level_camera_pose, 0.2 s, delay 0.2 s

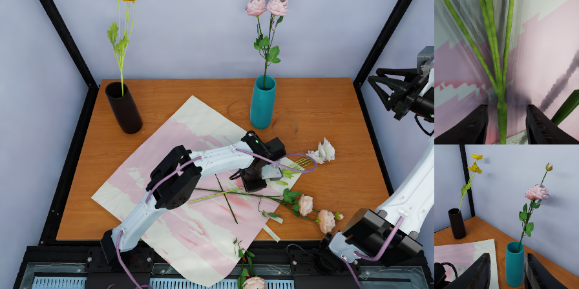R 338 466 458, -67 9 74, 74 1 67, 26. L 102 939 420, 5 100 2, 28 1 -96, 29. Camera 959, -1 85 53, 100 2 0
R584616365433509574574501567026 L526735355505600502528501404029

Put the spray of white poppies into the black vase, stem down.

R584616364 L525735355505600502528500404000
